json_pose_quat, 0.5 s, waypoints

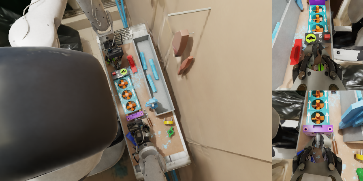R 229 -29 29, -7 82 -57, 100 8 1, 15. L 199 263 45, 8 -86 -50, -100 -9 0, 0. Camera 216 -62 1056, 5 18 -98, 97 -25 0
{"right": {"position": [0.229, -0.029, 0.029], "rotation": [0.341, -0.598, -0.653, -0.317], "gripper": 0.015}, "left": {"position": [0.199, 0.263, 0.045], "rotation": [0.339, 0.639, -0.583, 0.370], "gripper": 0.000}}

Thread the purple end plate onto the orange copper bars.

{"right": {"position": [0.227, -0.017, 0.029], "rotation": [0.340, -0.599, -0.653, -0.315], "gripper": 0.000}, "left": {"rotation": [0.339, 0.639, -0.583, 0.369]}}
